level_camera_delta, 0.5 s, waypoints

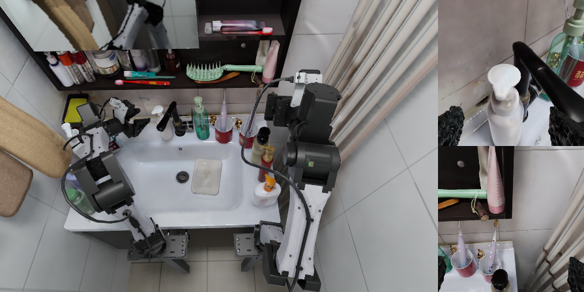R 180 463 429, 6 37 93, 100 0 -7, 94. L -296 729 588, 67 32 67, 71 1 -71, 64. Camera 946, -1 85 53, 100 1 0

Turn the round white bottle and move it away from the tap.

R500500500500500500500 L501552522497516504501
